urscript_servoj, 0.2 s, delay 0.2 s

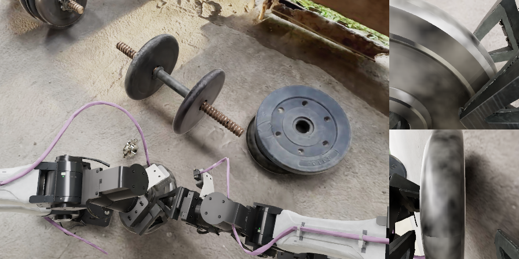R joints 83 84 24 30 -1 90, 43 64 90, 9 86 -51, -6 -51 -86, 69. L joints -74 46 25 -39 10 -42, 27 102 87, -4 -53 -85, -56 -69 46, 79. Camera -23 -1 758, 37 6 -93, 18 -98 1
servoj([1.4474, 1.4746, 0.4202, 0.5211, -0.0182, 1.5722]) # right
rq_move(57) # right
servoj([-1.2992, 0.7999, 0.4382, -0.6768, 0.1829, -0.7391]) # left
rq_move(30) # left

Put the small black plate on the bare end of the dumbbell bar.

servoj([1.4512, 1.5078, 0.4458, 0.5532, -0.0138, 1.5881]) # right
rq_move(59) # right
servoj([-1.3044, 0.7957, 0.4426, -0.5708, 0.2382, -0.7427]) # left
rq_move(145) # left
